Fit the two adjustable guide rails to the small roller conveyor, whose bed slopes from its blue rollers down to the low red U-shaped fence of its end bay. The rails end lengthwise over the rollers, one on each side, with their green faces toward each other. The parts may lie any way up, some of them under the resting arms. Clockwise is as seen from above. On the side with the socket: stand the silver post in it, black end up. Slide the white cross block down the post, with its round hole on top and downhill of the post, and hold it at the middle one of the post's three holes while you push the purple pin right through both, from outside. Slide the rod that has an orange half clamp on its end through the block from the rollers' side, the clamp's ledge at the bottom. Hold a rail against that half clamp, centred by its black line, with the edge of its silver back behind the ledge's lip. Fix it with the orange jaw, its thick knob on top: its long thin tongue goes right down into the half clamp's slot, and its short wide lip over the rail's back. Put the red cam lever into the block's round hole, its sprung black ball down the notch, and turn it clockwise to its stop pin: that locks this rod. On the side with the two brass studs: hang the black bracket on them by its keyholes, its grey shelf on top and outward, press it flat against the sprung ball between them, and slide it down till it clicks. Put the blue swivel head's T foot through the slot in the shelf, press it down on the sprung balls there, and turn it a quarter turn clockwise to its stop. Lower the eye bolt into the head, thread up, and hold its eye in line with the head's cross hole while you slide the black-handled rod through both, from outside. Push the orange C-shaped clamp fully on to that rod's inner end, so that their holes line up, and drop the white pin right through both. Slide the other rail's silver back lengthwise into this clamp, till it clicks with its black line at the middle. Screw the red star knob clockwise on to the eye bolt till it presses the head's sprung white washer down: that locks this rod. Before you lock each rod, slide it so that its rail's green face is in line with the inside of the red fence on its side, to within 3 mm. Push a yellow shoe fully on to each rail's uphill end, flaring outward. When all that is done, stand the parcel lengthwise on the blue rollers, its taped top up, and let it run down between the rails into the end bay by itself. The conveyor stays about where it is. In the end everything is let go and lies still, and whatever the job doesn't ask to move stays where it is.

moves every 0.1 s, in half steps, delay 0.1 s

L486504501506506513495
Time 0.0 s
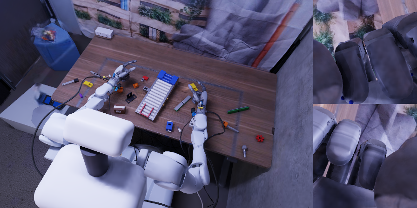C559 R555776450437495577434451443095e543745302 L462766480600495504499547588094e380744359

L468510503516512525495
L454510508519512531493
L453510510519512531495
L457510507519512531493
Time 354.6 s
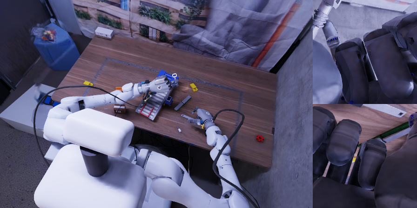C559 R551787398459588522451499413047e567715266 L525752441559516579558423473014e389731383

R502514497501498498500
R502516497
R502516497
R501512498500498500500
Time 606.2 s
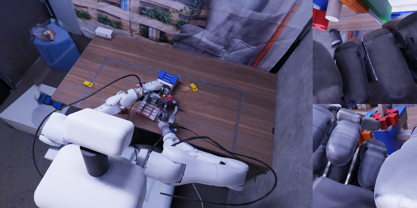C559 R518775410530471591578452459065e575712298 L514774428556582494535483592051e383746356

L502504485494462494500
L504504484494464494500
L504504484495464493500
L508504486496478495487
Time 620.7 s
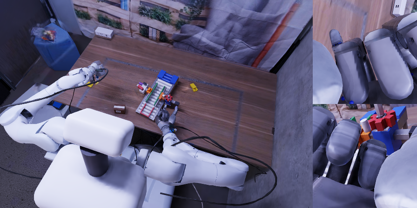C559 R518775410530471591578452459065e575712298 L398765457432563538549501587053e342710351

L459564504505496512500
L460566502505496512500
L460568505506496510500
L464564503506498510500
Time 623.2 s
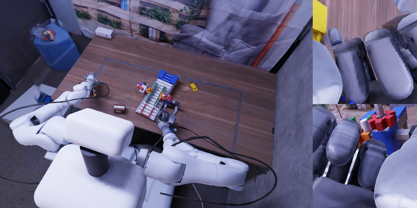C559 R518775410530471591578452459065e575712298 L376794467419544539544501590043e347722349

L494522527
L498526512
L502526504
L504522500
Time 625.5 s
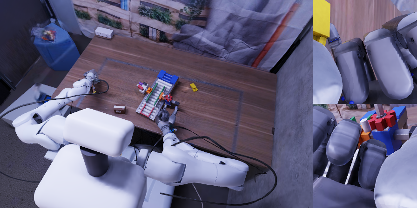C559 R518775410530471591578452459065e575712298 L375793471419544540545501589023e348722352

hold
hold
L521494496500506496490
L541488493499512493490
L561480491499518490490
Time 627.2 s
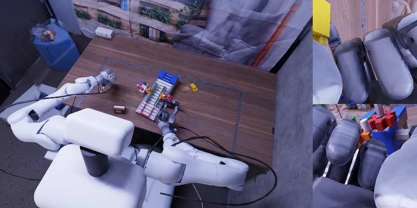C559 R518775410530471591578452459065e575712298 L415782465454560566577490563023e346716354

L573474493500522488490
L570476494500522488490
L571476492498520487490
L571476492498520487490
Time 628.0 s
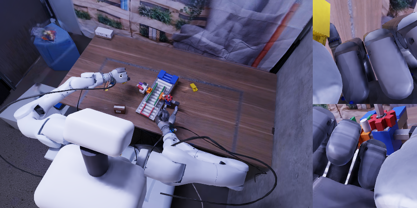C559 R518775410530471591578452459065e575712298 L443774461484566573589478539023e350718362

L572476495498520487490
L572476495498522487490
L572474495500520488490e526502535
L572474495499520490490
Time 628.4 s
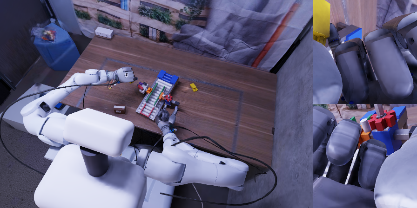C559 R518775410530471591578452459065e575712298 L457770459501568573592471526023e355720367

L574474492500522488490
L563476495500518488490
L563478495499518490490
L568478493499520490490
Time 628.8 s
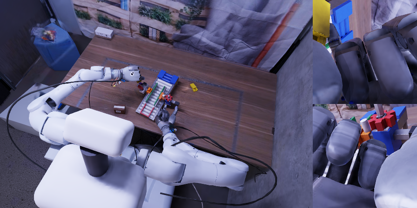C559 R518775410530471591578452459065e575712298 L469766457515568571593465514023e360721373

L560478495499516490490
L560478495499516490490
L563478495499518490490
L561478494499516490490
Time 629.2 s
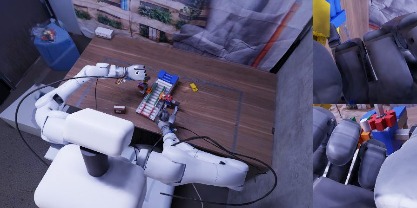C559 R518775410530471591578452459065e575712298 L481763456528568568591460503023e367722379

L553480496500514491490
L544484495499512493490
L537486496499510495490
L529488498500508496490
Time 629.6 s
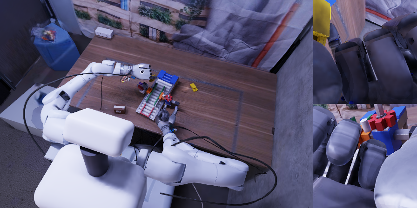C559 R518775410530471591578452459065e575712298 L490761455537567564589455495023e374722384

L523490497500506496490
L518492497500506496490
L517494498499506497490
L517494498499504497490
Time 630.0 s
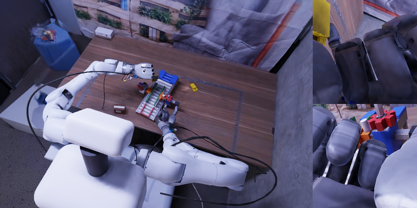C559 R518775410530471591578452459065e575712298 L494759454542566563588453491023e377722386

L517492498499504497490
L515492497499504497490
L510494499
L505496499
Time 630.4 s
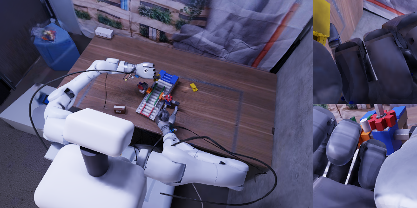C559 R518775410530471591578452459065e575712298 L497758454544566561587452489023e379721387

hold
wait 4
R486484492
R473468482
R463458484494500510500
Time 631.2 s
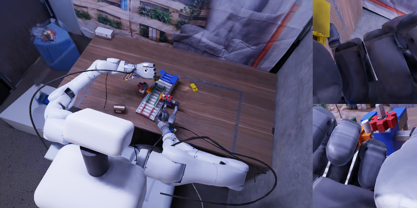C559 R518774410530471591577451459065e575712297 L497758454544565561587451489023e379721387

R464458486488500521500
R479460504488498530495e516460504
R493472517487498532495e517454503
R504480521485500531494
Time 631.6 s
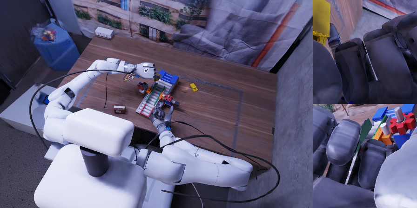C559 R511768407533483593584459463065e576708297 L497758454544565561587451489023e379721387

R504482521484500532500
R505478524487498532495
R507480525487500532500
R510484522485500531495
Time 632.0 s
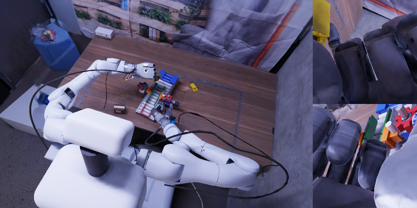C559 R510766410533506594592478469054e579700296 L497758454544565561587451489023e379721387

R508482523485500531500
R509482524487500532495
R508484523486500533500
R512488523484500532495
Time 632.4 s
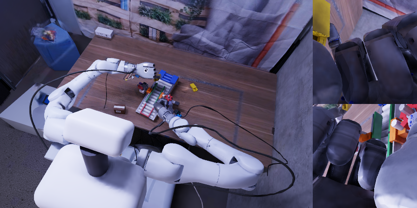C559 R510764413529526592596497471046e580695295 L497758454544565561587451489023e379721387

R510486522485500531500
R511484525485502531494
R508486523484500532500
R508486523485500531494
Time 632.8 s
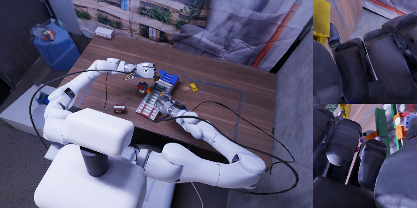C559 R511762417520544588594517470037e581692296 L497758454544565561587451489023e379721387

R509486524485500531500
R506488522484500532500
R508490523484500532500
R507490520484500532500
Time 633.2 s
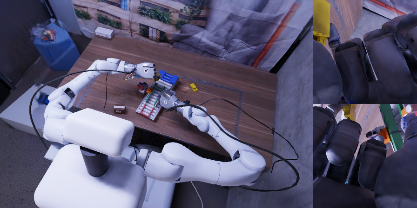C559 R511760420509556582589533468031e581692299 L497758454544565561587451489023e379721387

R509490521485500531500
R506492522483500530500
R506492522482500531500
R506490522484500532500
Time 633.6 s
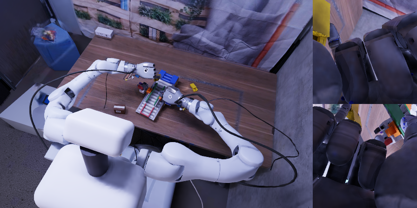C559 R511759423492568573578550462031e581693304 L497758454544565561587451489023e379721387

R509492521484500532500
R505494519482500531500
R504492521482500531500
R504492521484500532500
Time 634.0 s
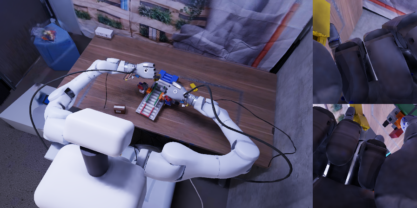C559 R512757426475573564564562455031e579696310 L497758454544565561587451489023e379721387

R506492522484500532500e484528537
R507494520481500533500
R505494519481500533500
R505496531482500531500
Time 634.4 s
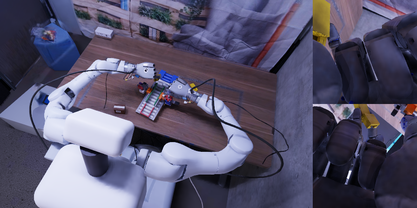C559 R512755429457572554549569447031e576701318 L497758454544565561587451489023e379721387

R504496541485500531500
R504500530492500518500
R504504525497500505500
R501502526
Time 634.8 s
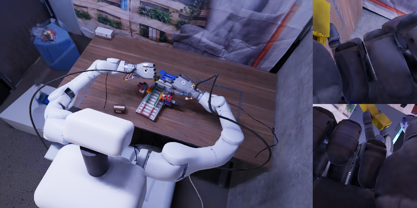C559 R513754435445568548537572441031e571705328 L497758454544565561587451489023e379721387

R499498527e480516523
R501498523e483516518
R502498520498502503500
R502498517
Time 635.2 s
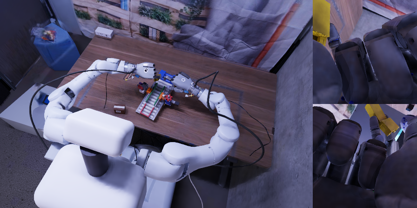C559 R513754440445568548538572441031e567707333 L497758454544565561587451489023e379721387

R500498516
R499496518
R499500513
R499502506
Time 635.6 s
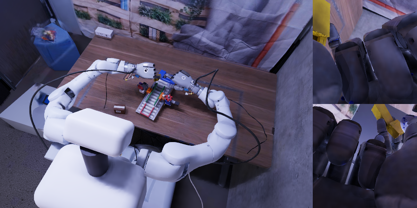C559 R513754443444568548536572441031e565707336 L497758454544565561587451489023e379721387

Re495510501
Re497510498
hold
hold
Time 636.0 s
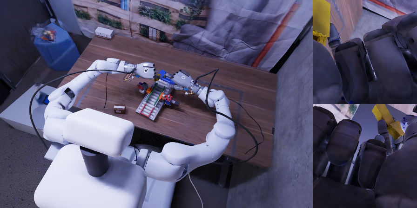C559 R513754444444568548537572441031e564708336 L497758454544565561587451489023e379721387

hold
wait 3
R491500511
R481502521
R472500528
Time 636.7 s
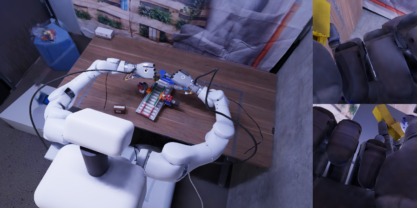C559 R512755445444568548536572440031e563708338 L497758454544565561587451489023e379721387

R471502530
R473502531498500499495
R469502531498498499495
R469504526 L502498497
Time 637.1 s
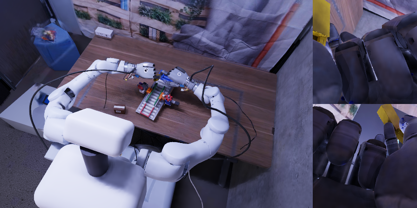C559 R506755450444568547537571440026e558709343 L497758454544566561587452489023e379721387

R475506520
R481504512e484512507
R484506507e491514500
R487500506
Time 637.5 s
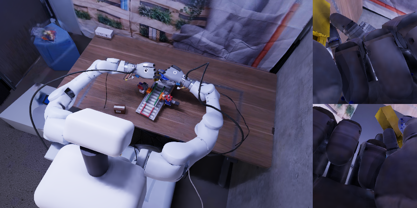C559 R502757453445569546539570440025e554709347 L498758454544565561587451489023e379721387

R487506502
R492504502
R490502501
R489502503
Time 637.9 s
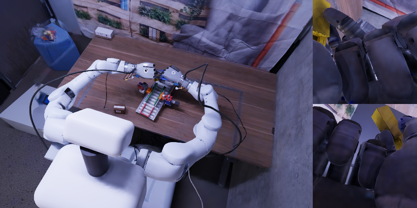C559 R499758454444569546537571440025e552711347 L498758454544565561587451489023e379721387

R489504503
R490502501
R495500501
hold
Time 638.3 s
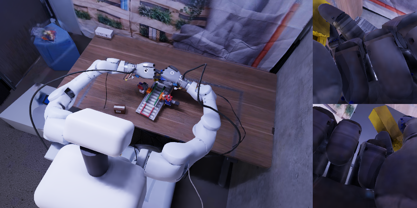C559 R498759454444569546537571440025e552711347 L497758454544565561587451489023e379721387

R499498502500500500476
R499498502500500500476
R500498500500500500494
R500498500500500500494
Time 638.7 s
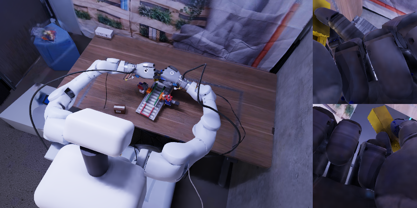C559 R497759454444569546537571440009e552712347 L498758454545565561587451489023e379721387

R500498500500500500494
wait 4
L500500500500500500517
L500500500500500500517
L500500500500500500515
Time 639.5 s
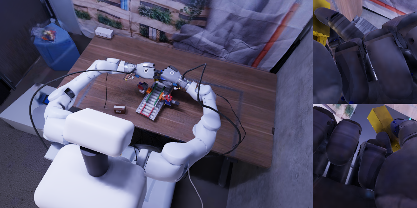C559 R497759454444569546537570440009e552712347 L497758454545565561587451489027e379721387

hold
hold
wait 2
L499496497
L497494494
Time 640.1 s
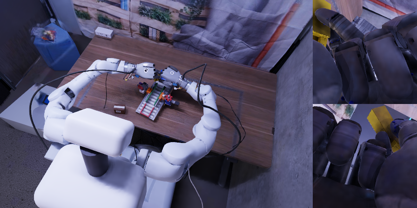C559 R497759454444569546537570440009e552712347 L497758454544565561587451489034e379721387

L491486488
L486484485
L481478480
L480476475
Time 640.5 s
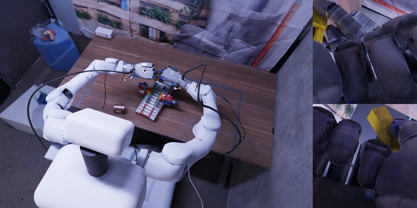C559 R497759454444569546537571440009e552712347 L496755451545565561587451489034e377721386

L486484485
L493496496
hold
hold
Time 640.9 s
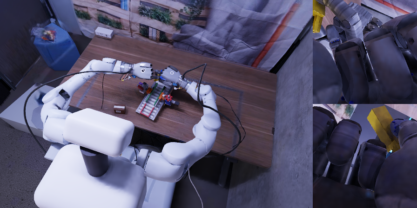C559 R497759454444569546537571440009e552711347 L494752449545565561587451489034e373720384

hold
R511508504500502484494 L483492490
R521516507499504469494 L464484482
R526510508501504466494 L456466477499496497500
R521508507501502466494 L455454474496490495500
R515502506501502478494 L470464480498492496500
